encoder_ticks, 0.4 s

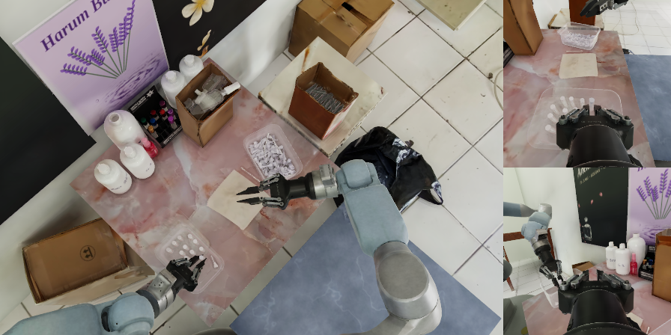R joints -151 -13 81 64 98 32 -82, 436 -381 177, 32 93 -19, 94 -34 -9, 18. L joints -25 -78 82 -107 -101 22 -34, 354 -224 52, 25 -59 -76, -92 -39 0, 12. Camera 213 -298 1233, 26 -13 -96, -44 -90 0
330,1904,2970,2775,3167,2415,1110,18,1768,1158,2985,828,899,2298,1658,12

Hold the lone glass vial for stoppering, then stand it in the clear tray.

330,1904,2970,2775,3167,2415,1110,18,1782,1151,2996,841,912,2289,1662,0
